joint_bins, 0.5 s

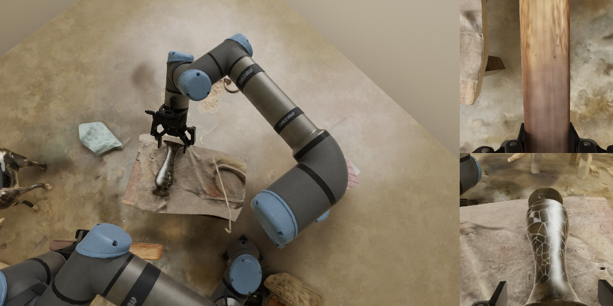R joints 85 -71 77 -58 -51 213, 505 76 304, -42 67 -61, 82 57 6, 88. L joints 104 -95 87 -82 -90 152, 401 420 388, 0 0 -100, -68 74 0, 41. Camera 266 14 1059, 12 -11 -99, -68 -74 0

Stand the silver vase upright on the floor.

122 147 116 170 139 92 254 128 128 128 128 128 128 4
